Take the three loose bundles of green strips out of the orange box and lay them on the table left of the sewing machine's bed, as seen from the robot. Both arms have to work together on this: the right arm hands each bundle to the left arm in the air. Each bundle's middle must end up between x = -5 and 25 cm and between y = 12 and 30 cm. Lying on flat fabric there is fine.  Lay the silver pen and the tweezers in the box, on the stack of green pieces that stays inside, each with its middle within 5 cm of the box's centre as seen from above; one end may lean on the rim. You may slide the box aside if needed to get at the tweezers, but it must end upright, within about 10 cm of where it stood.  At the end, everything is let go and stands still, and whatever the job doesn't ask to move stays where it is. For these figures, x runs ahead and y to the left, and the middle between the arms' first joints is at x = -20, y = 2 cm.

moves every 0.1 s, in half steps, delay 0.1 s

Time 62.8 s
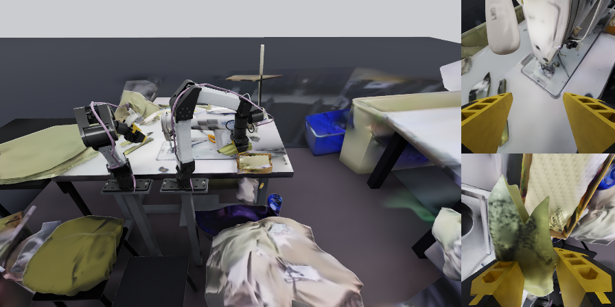C538 R502652452496600506537507407036 L388641472559561553563506423073

R429470513507510499490 L553506453490510504500
R436476512506508501490 L544514458488508503500
R432474512506508501490 L544508458490508504500
R427474513506510501490 L549506460491510507500
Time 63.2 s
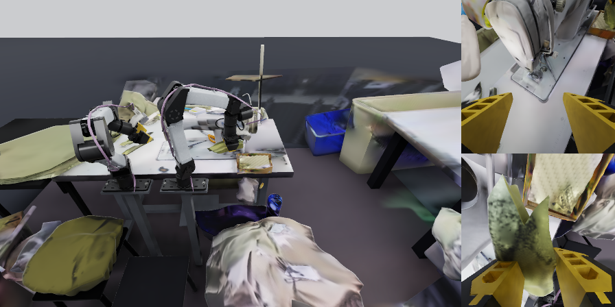C538 R493650453497600507535508407036 L396638467562561550557509419073

R437478510504508502490 L543510466491508507500
R429476509504510502490 L544504469493508506500
R426476510506512502490 L546500469495510507500
R436482508506510502490 L535504478495508507500
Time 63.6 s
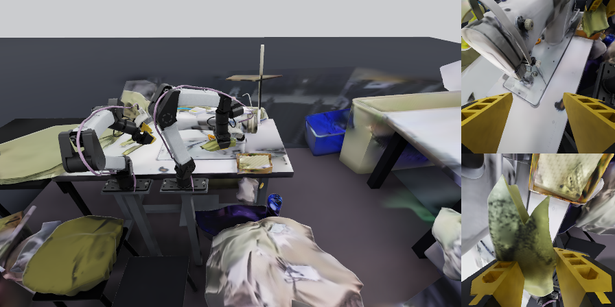C538 R482648455497600508535508407036 L406635461567562542547509412073

R434478507506512502490 L538496481499508508500
R430478507506512502490 L545488486503508508500
R438482508506510502490 L541486489506510507500
R432480506506512502490 L545476497509508504500
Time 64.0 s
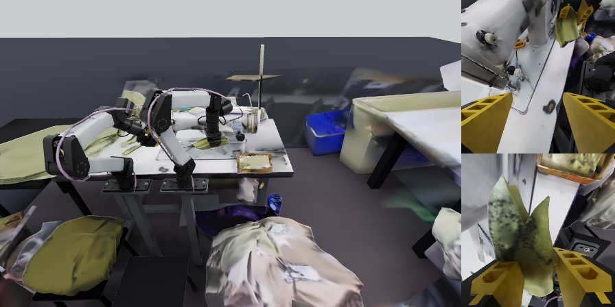C538 R471647456497600509534510407036 L416634453571563531533508406073

R430480507507514503490 L550472504512506503500
R439484507506510502490 L546476504513506501500
R438482502507512503490 L545492517511500500500
R442484504505514504490 L541510531509492499500
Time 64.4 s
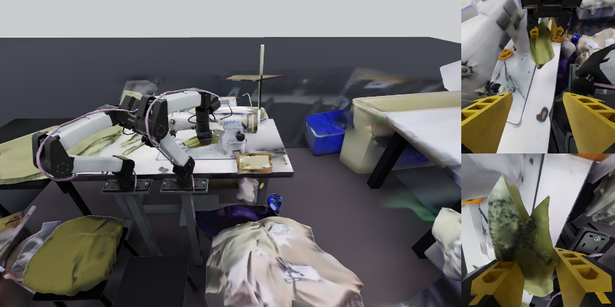C538 R462645457497599511533512406036 L423632450573563526526510404073

R440484503505512504490 L547518528507496499500
R448486500506512502490 L538530529504492500500
R458488495506512502490 L526532531504490500500
R466490494504512502490 L523528527506490501500
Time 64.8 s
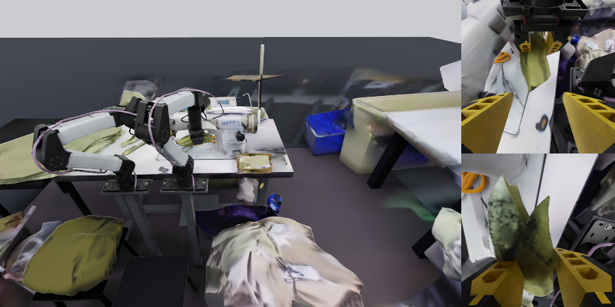C538 R453644457495599513532514406036 L429635451574563523523509403073

R473490497504510502490 L518522525506492501500
R477490497504510502490 L517520522506492501500
R482490497504508502490 L515520521506492501500
R482490497504508500490 L515522517504492500500
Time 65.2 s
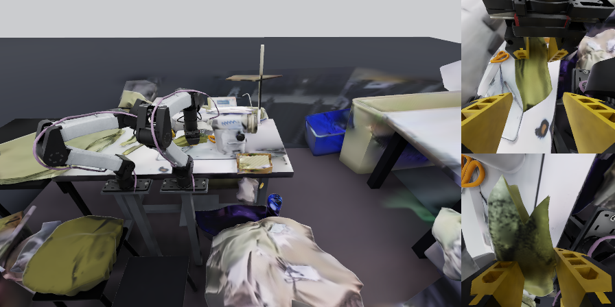C538 R449644456494599513530514406036 L432637452574563524524508403073

R482490497504506500490 L515522517504494502500
R484490497 L512518518506494501500
R492490499503506499490 L508514517506494501500
R496492498 L505510515506494501500
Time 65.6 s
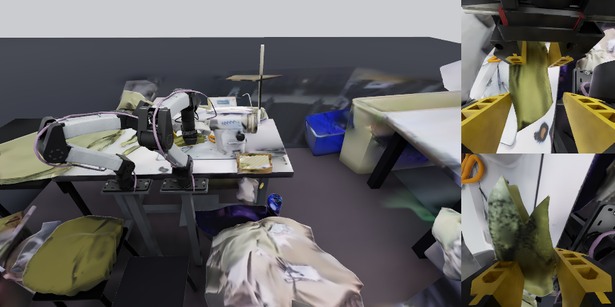C538 R447644456494599514529515406036 L433639453574564523524507403073

R498492499 L503508514506494501500
R500492500 L503508512506494501500
R500492500 L502508512506494501500
R500492500 L500508511506494502500
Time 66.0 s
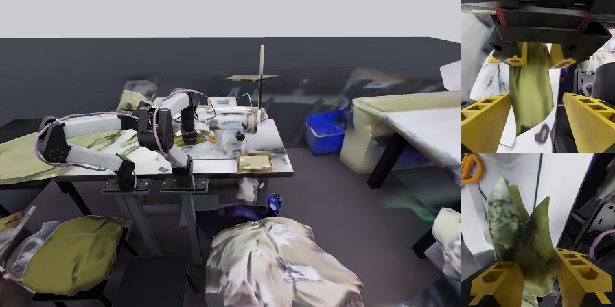C538 R447644456494599514528515405036 L434640453573563524525508404073

R500492500 L501504509
R500492500 L500500504
R501492503
R501494503
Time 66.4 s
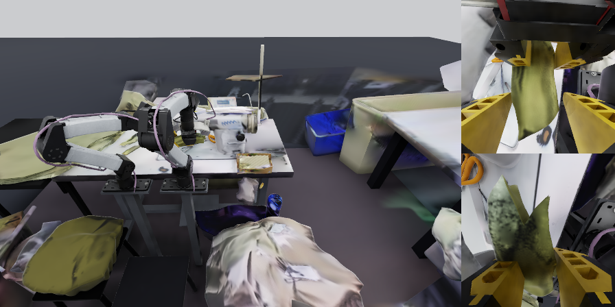C538 R446644455495599514527515405036 L434640455572563527527511404073

R500494504
R500494504
R500494504
R501496503
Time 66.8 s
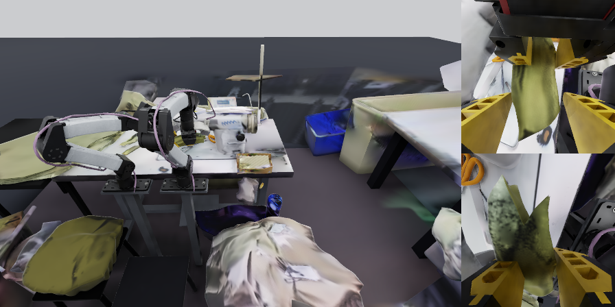C538 R447643456495599514527515405036 L434640455572563528527511404073

hold
hold
hold
L501502498498502499460
L501502498498502499460
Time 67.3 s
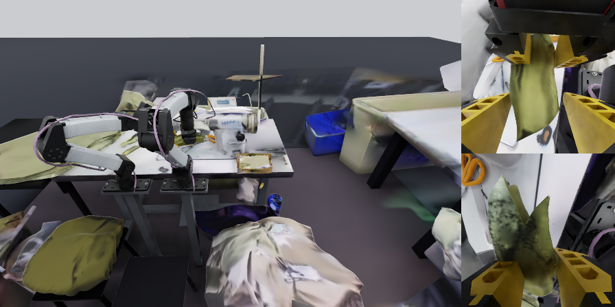C538 R447643456495599515527516405036 L434640455572563528527511404056

L501500498498502499472
R500502496 L498500504502498501490
R500502496 L498500504502498501490
R500502496 L498500504502498501491
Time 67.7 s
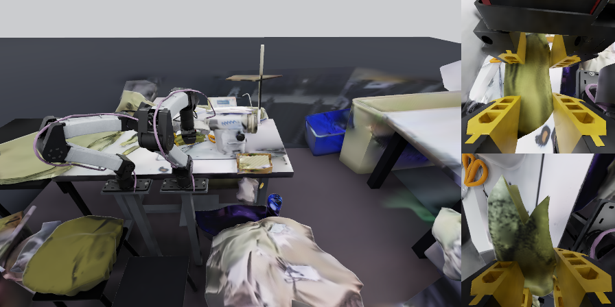C538 R447642457495599516527517405036 L434640454573563526526509404037

R500502496 L496500505
R500502496 L498500506
R500502496
R502502496
R502502496
R500502496
R500502496
R502502496
R502502496
R500502496498500499520
R500502496498498499520
R501502498500498500514
R499500506
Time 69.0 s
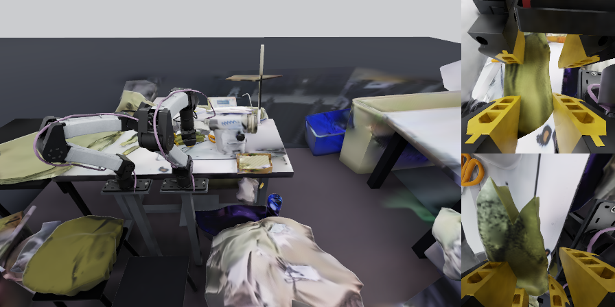C538 R447643455495599514527514405055 L434640454572563527527510404037

R499500506
R498500506
R504484500500496500500 L483522489494502504490
R510466496498490499500 L465544481488502508490
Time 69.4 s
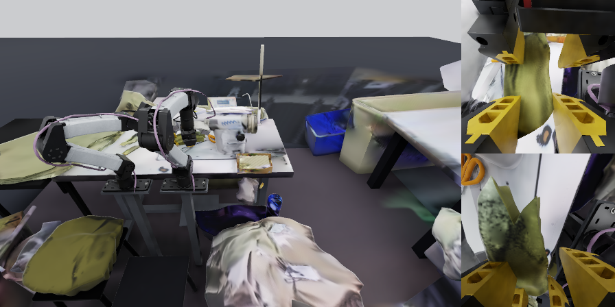C538 R447643455495599514529515405055 L434641454573563527526510404037

R513466499502478496500 L443558476482498516490
R511476505503464493500 L430560470476496525490
R503494503502454490500 L434542466475502522490
R501500507503448488500 L436532462476504520490
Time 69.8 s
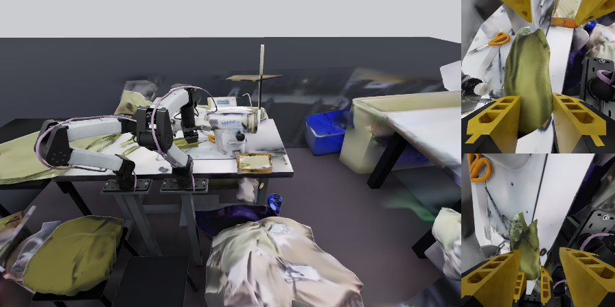C538 R448639455496599514541514410055 L424649454563573527533506406037

R501502509504446486500 L438522463476506516490
R499504508504444484500 L443514465478508510490
R497508507504442484500 L444508472480506507490
R497510507505444483500 L447504477482506506490
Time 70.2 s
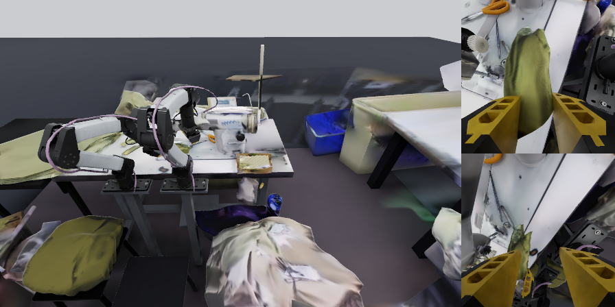C538 R448639454498599513564511424055 L411655453554581523538501408037

R495512507507444483500 L446500484483506504490
R494510508508444482500 L446498488485504505490
R494510508510446482500 L447496493488500503490
R493510510510446482500 L448496495490498502490
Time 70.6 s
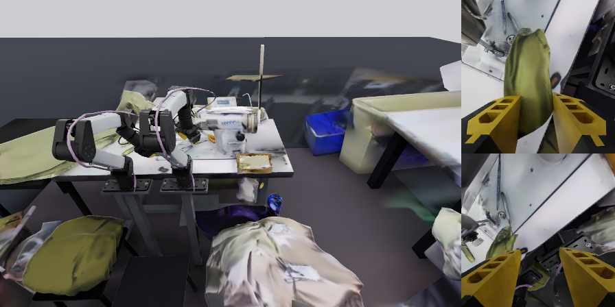C538 R447641453501599514583506445055 L399658455547586520545497411037

R493512510510448482500 L447494502496494500490
R493510512510448481500 L446494510498490499490
R490510513510448481500 L447494517505484498490
R490510513510448481500 L450494525510480496490
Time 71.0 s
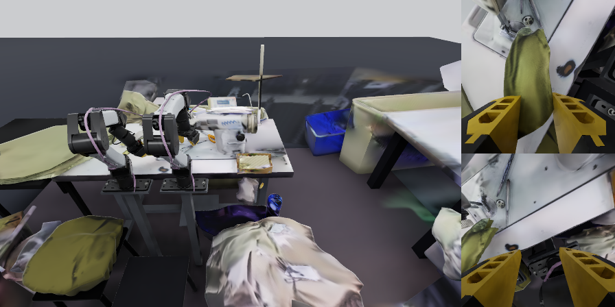C538 R445643452505599516595500470055 L387659458541588525556497417037

R488510512510448481500 L455494533520478493490
R488510512510450482500 L461494540526476489490
R487510514510450482500 L471498542530476485490
R487510514510450482500 L477498544532478481490
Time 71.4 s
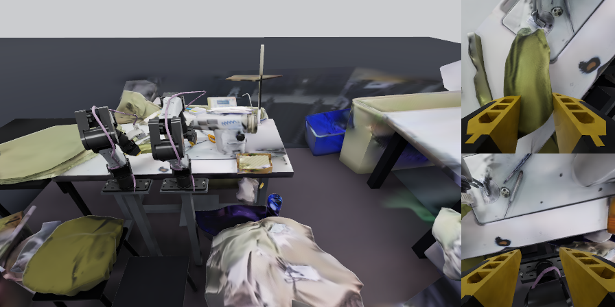C538 R443645451509598520600492497055 L377661462535585539569505428037

R485510515510450482500 L482500549535478480490
R483508515511450483500 L479498554535478480490
R483508515510450482500 L484504554529480478490
R483508515509450484500 L484508554524480475490
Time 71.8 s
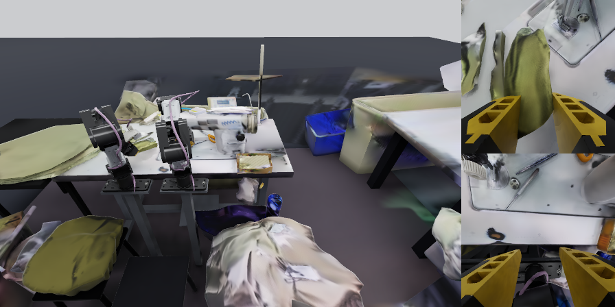C538 R441647451511596524596483524055 L371663468532578555579510439037

R482508516507450483500 L487514551517482475490
R480510516507450483500 L491518546514484473490
R478510517506450481500 L499518532509490478490
R478510517506450481500 L507516520507494483490
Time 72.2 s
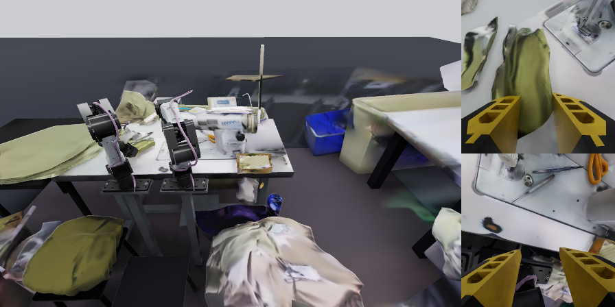C538 R439648451512595528584475548055 L367669474533573559585505447037

R480510517504452480500 L513514510506498485490
R480512516502452479500 L517512505504502486490
R479514515502452479500 L521510502504502486490
R479514515502452479500 L520506500504504486490
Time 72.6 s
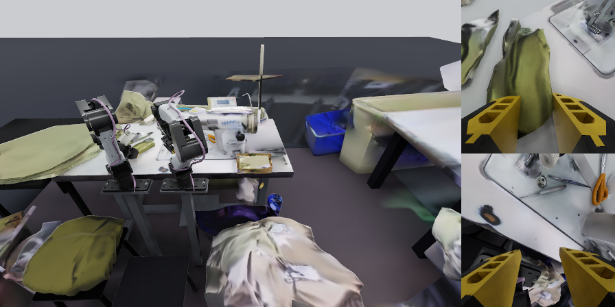C538 R436650451514594531565467568055 L367672475533572561586504449037

R478514517500454478500 L521506496501502487490
R476514516500454478500 L522506494499502487490
R476516516501454477500 L521504492497502488490
R476518516501454477500 L521504492497502488490
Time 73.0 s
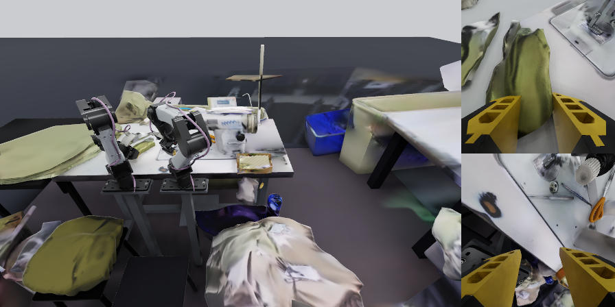C538 R433652452517593533542463583055 L367673475533571562586505449037

R476518516501454477500 L521504492495502487490
R476518516501454477500 L521502492495502487490
R477516514501458477500 L521502492495502487490
R479516513502462479500 L519502491496504490490
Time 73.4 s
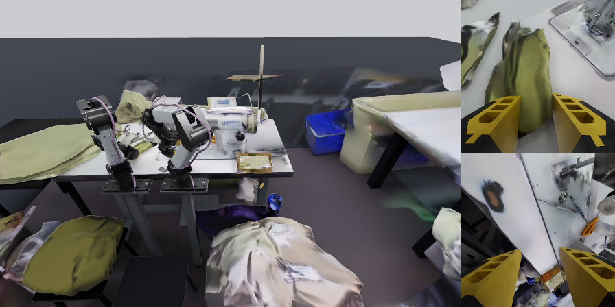C538 R431654453522591535516461591055 L367673475534571562586503449037

R482514512501468483500 L517502492498502490490
R483514510500470485500 L511502494497502492490
R483514508500470485500 L509500495
R482516506498468484500 L505500498
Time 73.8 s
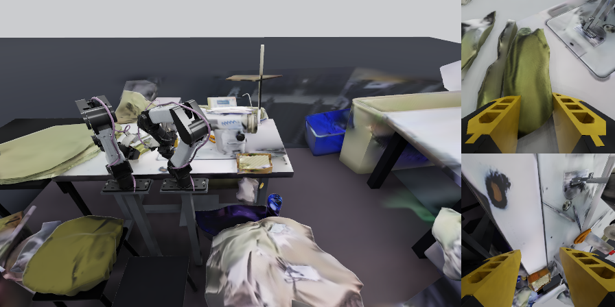C538 R429656454524590537497462593055 L369673474537570561586499449037

R487512505498478488500
R491508507501488494500
R493506506503494499500
R493504506
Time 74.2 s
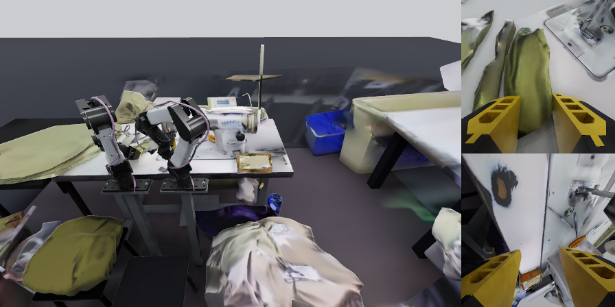C538 R428657454525589538487464592055 L370674474538570561586498449037

R494504504 L497498503
R494504504
R495504502 L497498503
R497502501 L497498503
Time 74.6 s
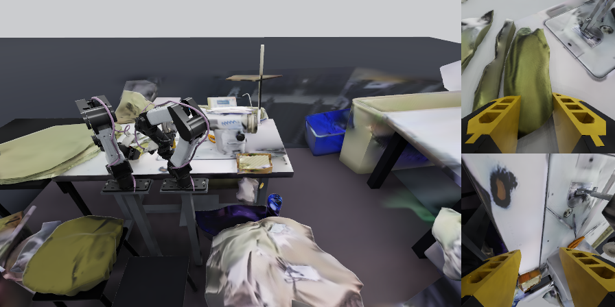C538 R427658455525589539486463592055 L370674474538570561586498449037

L497498503
hold
hold
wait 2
R493508512499488493471 L497500501501500503520
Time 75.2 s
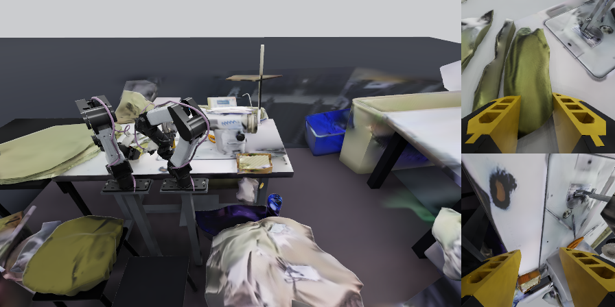C538 R427658455524589540485463592055 L370674474538570560586498449037

R484514523499476487471 L497500501501500503520
R481522529497466481485 L497500501501500503514
R481522529496460479500
R481522529495458476500 L505488489497500497500
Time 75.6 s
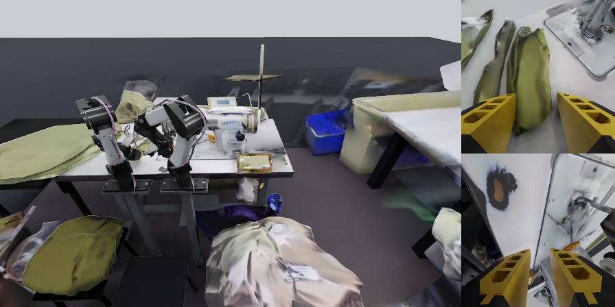C538 R425661457526587541471467590027 L370674474538570560586498449055

R483522530495458476500 L512478477492500492500
R485522531493456475500 L507464479494500493500
R485522531493456475500 L503456484495500496500
R485522531492456473500 L492454494499498497500
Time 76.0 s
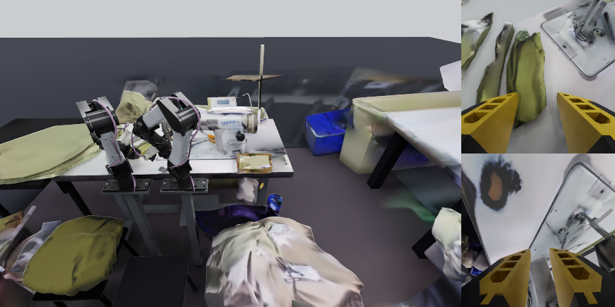C538 R422665461528586543449475582027 L370669472538571559586497449055

R487522531492456473500 L484454502500498500500
R489522530489456474500 L470460514502492501500
R489522530489458476500 L461464525503488503500
R491522535485460479500 L454472531504484502500
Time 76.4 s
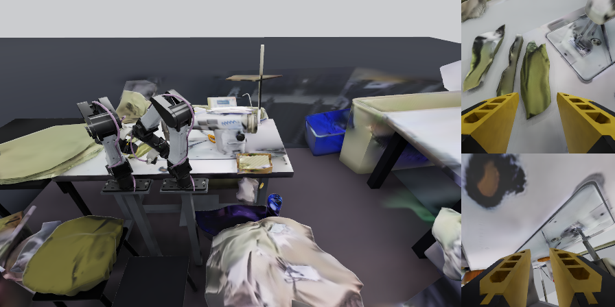C538 R420668465529584545430487570027 L366661475535571562587500450055

R493522538481462479500 L448478535500480500500
R499518534487474486500 L446482536498478499500
R498516530492482494500 L442482539500476500500
R498518530496488500500 L442480540502476501500
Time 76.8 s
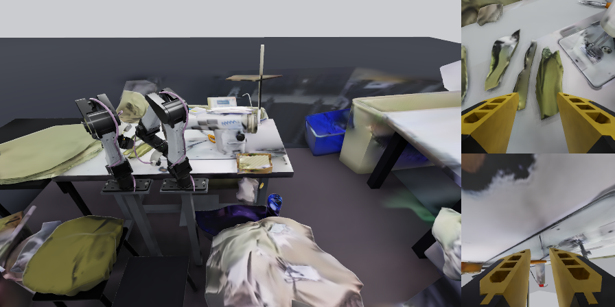C538 R421672469532584543421499561027 L360658480530571564590500457055

R507526529497494501500 L440482540503476499500
R508526517496494500500 L454486531503482499500
R508524508494496499500 L456488527502482501500
R504516506494496499500 L460488527502484501500
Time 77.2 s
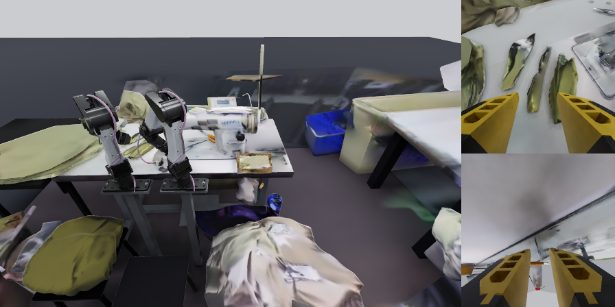C538 R422675472531584544419499559027 L354656484525571566594499465055

R505516504494498499500 L458488528502484501500
R506514501494498499500 L465490522502488501500
R505512498494498499500 L468490519502488501500
R503512497494500499500 L471492516502490501500
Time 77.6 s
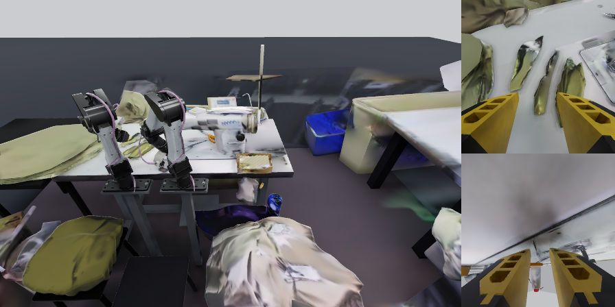C538 R423676473531584544419499558027 L350655487522571567595499469055

R503510497494500499500 L471492518502488501500
R504512495494500499500 L471492518502490501500
R506510496494500499500 L470492520504490502500
R506510496494500499500 L470490520504490502500
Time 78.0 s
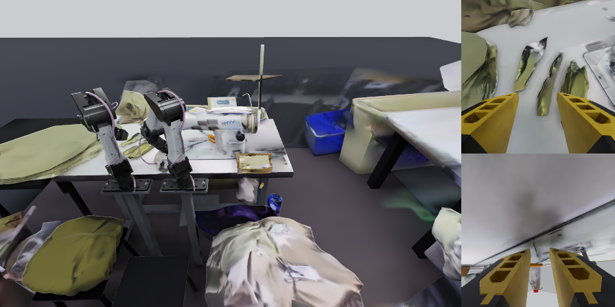C538 R423677473531584544419500558027 L348654489521571567596498473055

R506510496494500499500 L474492515504492502500
R504508495494502499500 L478494510504492502500
R504508495494502499500 L481496509504494502500
R504508495494502499500 L482498507504494502500
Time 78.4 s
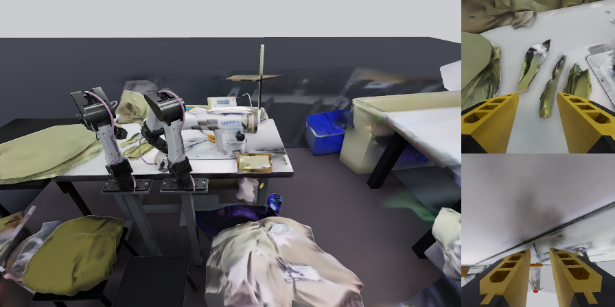C538 R423677473532584544419500558027 L347653490520571568597498474055

R504506495 L484498506
R502502496 L484498506
R502502496 L487498505
R502502496 L491500505
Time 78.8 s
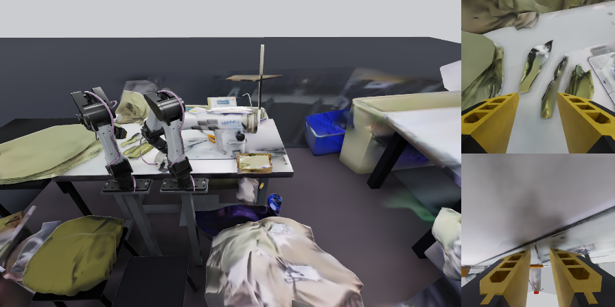C538 R423677473532584543419501559027 L345653490518570569597498476055

R502502496 L495500502
R502502496
R502502496
hold
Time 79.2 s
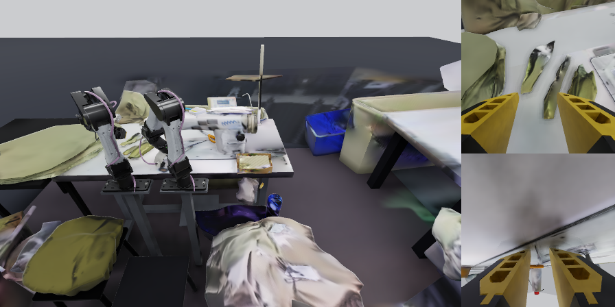C538 R423677473532585543419501559027 L345653490518570569597499477055

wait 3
R503502499498498499474
R503502499498500499474
R503502497498500499491
R502502496498500499494
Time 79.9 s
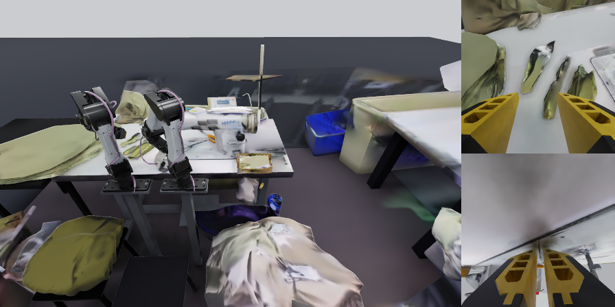C538 R423677473532585542419501559008 L345653490518570569597499477055

R502502496498498499494
R502502496500498500494
R502502496
hold
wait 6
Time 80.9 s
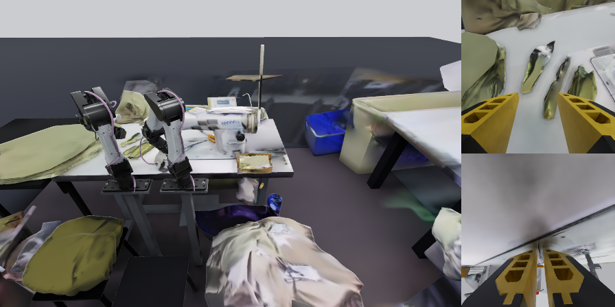C538 R423677473531585543419500558008 L345653490517570569597499477055

hold
R504484476496502494494
R504466454496504490494
R508456451508514497494
R505446467525526508494
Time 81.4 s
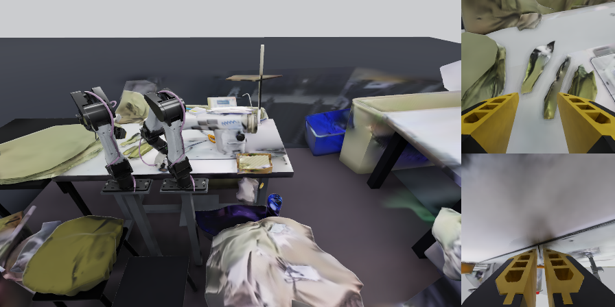C538 R424676467535585539418507557008 L345653490517570569597499477055

R515446485540538519494
R523450492545544521494
R532454496547548522494
R532454501546548526494
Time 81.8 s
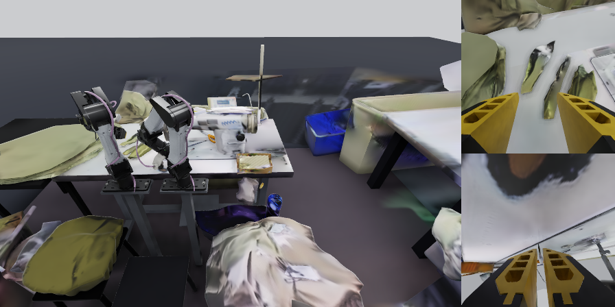C538 R428672461535583544429494570008 L345653490518570569597499477055

R531456504543550527494
R531458509540552530494
R532460511533554529494
R535462510531554530494
